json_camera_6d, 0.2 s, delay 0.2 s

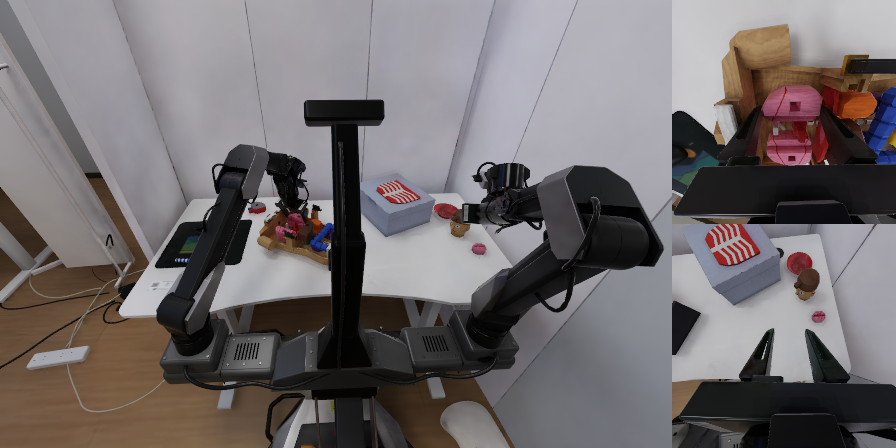R 373 -20 773, 6 5 100, 100 6 -7, 41. L -144 -24 1028, 12 63 77, 89 27 -37, 72. Camera 673, 0 -80 -61
{"right": {"position": [0.373, -0.020, 0.773], "rotation": [0.067, -0.997, 0.048, 0.996, 0.064, -0.066], "gripper": 0.041}, "left": {"position": [-0.144, -0.024, 1.028], "rotation": [0.438, -0.728, 0.527, 0.890, 0.270, -0.366], "gripper": 0.072}}

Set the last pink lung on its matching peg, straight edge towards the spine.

{"right": {"position": [0.373, -0.020, 0.773], "rotation": [0.067, -0.997, 0.048, 0.996, 0.064, -0.066], "gripper": 0.040}, "left": {"position": [-0.146, -0.021, 1.031], "rotation": [0.438, -0.727, 0.530, 0.890, 0.268, -0.368], "gripper": 0.060}}
